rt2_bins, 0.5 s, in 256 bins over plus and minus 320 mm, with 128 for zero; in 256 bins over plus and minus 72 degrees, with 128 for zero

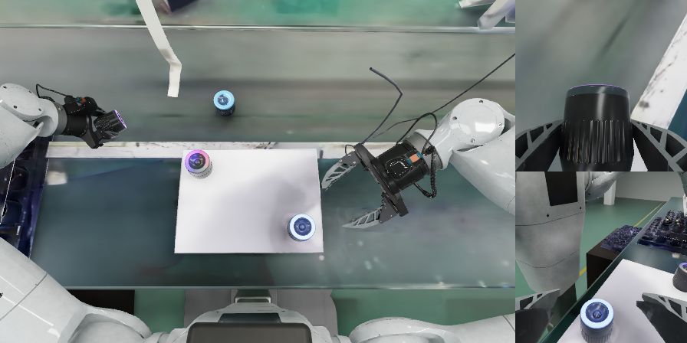R 251 -161 268, -47 81 -34, 86 50 0, 78. L 494 395 68, 31 -34 -89, -84 -54 -9, 57. Camera 150 -7 847, 27 0 -96, 1 -100 0

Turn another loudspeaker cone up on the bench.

0 128 128 128 128 128 128 0 75 134 123 119 132 100 201
